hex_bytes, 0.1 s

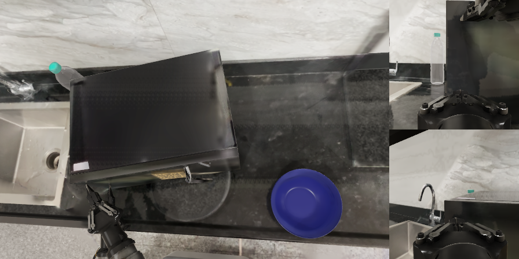R -406 675 52, -57 0 82, 82 0 57, 0. L -411 810 54, -8 1 100, 100 -1 8, 0. Camera 885, -17 95 27, 98 17 0

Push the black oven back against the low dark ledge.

7F87D7809800800800FFF800800800800800800FFF
